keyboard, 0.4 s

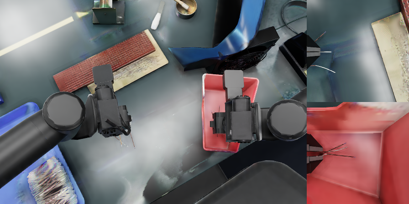R 195 806 148, 0 99 11, 100 0 -1, 8. L -101 789 143, 0 100 0, 98 0 20, 1. Camera 836, 0 96 27, 100 0 0

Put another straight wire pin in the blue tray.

R> a28 r48 s2 q1 z5 L> a62 r18 s5 q4 x1
